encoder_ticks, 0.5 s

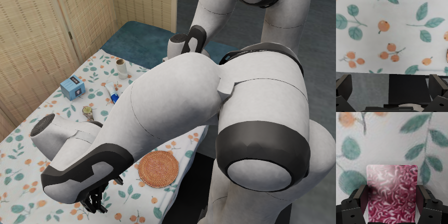R joints 13 8 -13 -162 13 171 -17, 358 -268 17, 1 0 -100, -65 -76 -1, 52. L joints 21 -8 -13 -147 2 116 -38, 335 307 158, -38 1 -93, 0 -100 -1, 85. Camera 69 491 926, 25 -56 -79, -92 -40 0
2200,2140,1901,199,2192,3988,1858,52,2287,1954,1899,379,2070,3373,1615,85

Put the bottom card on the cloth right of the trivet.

2206,2140,1896,199,2192,3983,1858,42,2287,1953,1899,379,2070,3373,1615,85
